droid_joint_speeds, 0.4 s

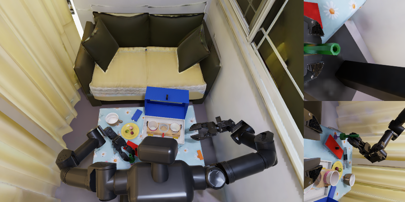R joints 70 -104 -25 -91 -68 -46 62, 330 -248 252, -4 95 -32, 100 4 1, 36. L joints -33 59 -60 -93 18 -25 -86, 224 165 121, -58 -57 -58, -71 71 0, 20. Camera -143 45 1392, 54 -3 -84, -5 -100 1

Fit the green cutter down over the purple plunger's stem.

[0.00, 0.00, 0.00, 0.00, 0.00, 0.00, 0.00, 0.56, 0.05, -0.20, -0.04, 0.37, -0.13, -0.23, 0.02, 0.97]
